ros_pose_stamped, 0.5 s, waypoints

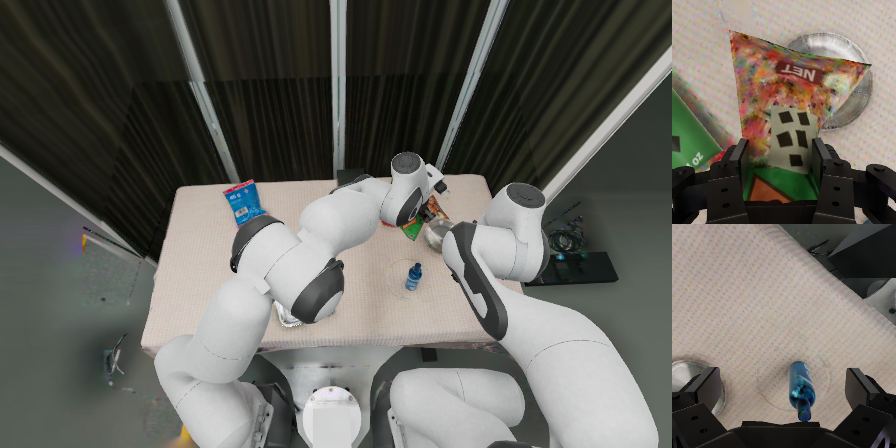R 318 -351 274, 3 1 -100, -67 74 -1, 85. L 561 -271 166, 19 -30 -93, -80 -59 3, 41. Camera -102 -14 1135, 54 1 -84, 2 -100 0
right_pose: {position: {x: 0.3183, y: -0.3511, z: 0.2739}, orientation: {x: -0.361, y: 0.932, z: -0.001, w: 0.013}}
right_gripper: {position: 0.0850}
left_pose: {position: {x: 0.5607, y: -0.2714, z: 0.1664}, orientation: {x: 0.879, y: -0.441, z: 0.155, w: 0.095}}
left_gripper: {position: 0.0408}

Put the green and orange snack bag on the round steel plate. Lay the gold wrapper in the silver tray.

right_pose: {position: {x: 0.3115, y: -0.3568, z: 0.2816}, orientation: {x: -0.366, y: 0.931, z: 0.000, w: 0.003}}
right_gripper: {position: 0.0845}
left_pose: {position: {x: 0.5740, y: -0.3456, z: 0.1321}, orientation: {x: 0.884, y: -0.434, z: 0.154, w: 0.077}}
left_gripper: {position: 0.0406}
